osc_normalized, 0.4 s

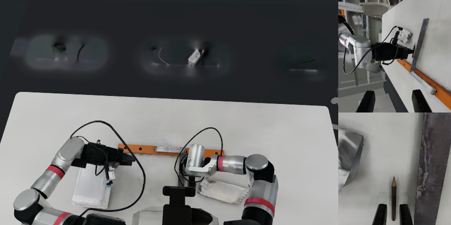R 305 -80 32, 0 0 -100, 4 100 0, 16. L 301 194 241, -6 -93 -37, -8 37 -93, 49. Camera 27 6 1352, 42 3 -91, 4 -100 -1

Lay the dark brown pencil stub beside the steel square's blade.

[-0.080, -0.015, -0.005, 0.000, 0.000, 0.000, 0.63, 0.000, 0.000, 0.000, 0.000, 0.000, 0.000, -0.17]
